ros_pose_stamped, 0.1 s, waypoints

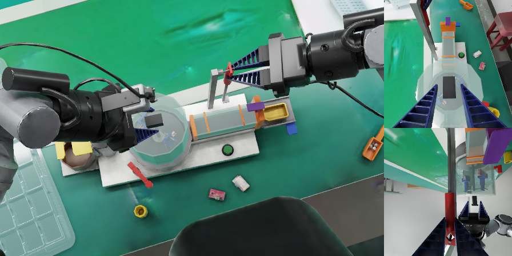R 416 -144 238, 24 85 -46, -96 28 0, 16. L 375 31 218, -6 -70 -71, -100 9 0, 42. Camera 138 21 1119, 22 -7 -97, -29 -96 0
right_pose: {position: {x: 0.4156, y: -0.1438, z: 0.2382}, orientation: {x: -0.514, y: 0.683, z: 0.313, w: 0.415}}
right_gripper: {position: 0.0164}
left_pose: {position: {x: 0.3749, y: 0.0306, z: 0.2177}, orientation: {x: 0.624, y: -0.682, z: 0.258, w: 0.281}}
left_gripper: {position: 0.0418}

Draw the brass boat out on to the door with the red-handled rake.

right_pose: {position: {x: 0.4158, y: -0.1341, z: 0.2332}, orientation: {x: -0.516, y: 0.679, z: 0.315, w: 0.416}}
right_gripper: {position: 0.0000}
left_pose: {position: {x: 0.3747, y: 0.0297, z: 0.2152}, orientation: {x: 0.629, y: -0.677, z: 0.261, w: 0.279}}
left_gripper: {position: 0.0000}
